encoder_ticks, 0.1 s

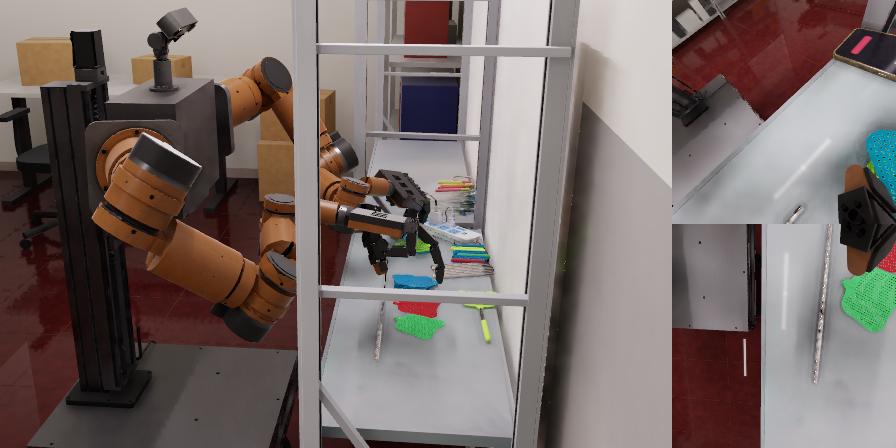R joints 148 -94 12 79 -28 -106 -102, 487 -158 143, -1 0 -100, -77 64 1, 112, tips -94 -58 161, -150 -178 145, -125 -198 142, -37 -90 43, -19 -109 35. L joints -128 -93 -51 62 -134 114 -67, 479 374 52, -34 5 -94, 5 100 4, 96, tips -90 61 159, -143 171 144, -111 183 148, -37 90 43, -18 109 34. Camera 508 -1777 851, -9 93 -34, 100 10 0
3730,975,2188,2950,1733,838,892,112,-94,-58,161,-150,-178,145,-125,-198,142,-37,-90,43,-19,-109,35,588,993,1462,2753,524,3350,1283,96,-90,61,159,-143,171,144,-111,183,148,-37,90,43,-18,109,34

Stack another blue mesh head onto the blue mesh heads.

3730,975,2188,2950,1733,838,892,112,-94,-58,161,-150,-178,145,-126,-199,142,-37,-90,43,-19,-109,35,580,987,1469,2753,526,3348,1301,95,-90,61,159,-143,170,144,-111,183,148,-37,90,43,-19,109,34
